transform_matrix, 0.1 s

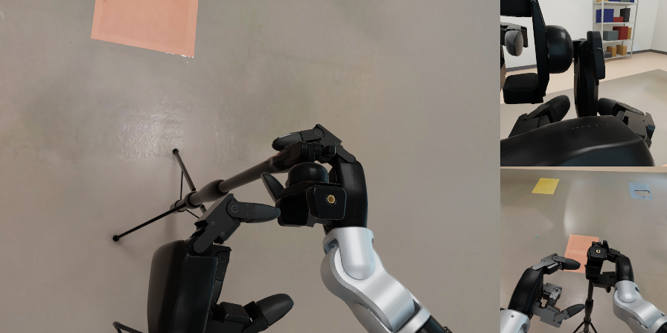R 385 4 823, 42 90 -9, 90 -43 -2, 32, tips -11 63 120, -15 103 118, -46 42 50. L 283 36 891, 12 -99 4, 98 13 16, 70, tips 23 42 119, 27 126 121, 51 44 51. Camera 310 190 1270, 15 -33 -93, -7 -94 32
right matrix: 0.059 0.904 0.423 0.385 0.069 -0.426 0.902 0.004 0.996 -0.024 -0.088 0.823; gripper: 0.032; thumb: -0.011 0.063 0.120; index: -0.015 0.103 0.118; middle: -0.046 0.042 0.050
left matrix: 0.165 0.978 0.125 0.283 -0.017 0.129 -0.991 0.036 -0.986 0.162 0.038 0.891; gripper: 0.070; thumb: 0.023 0.042 0.119; index: 0.027 0.126 0.121; middle: 0.051 0.044 0.051

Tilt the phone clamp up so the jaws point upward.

right matrix: 0.046 0.904 0.424 0.388 0.063 -0.426 0.902 0.004 0.997 -0.015 -0.077 0.827; gripper: 0.028; thumb: -0.011 0.062 0.121
left matrix: 0.167 0.979 0.113 0.283 -0.010 0.117 -0.993 0.011 -0.986 0.164 0.029 0.893; gripper: 0.066
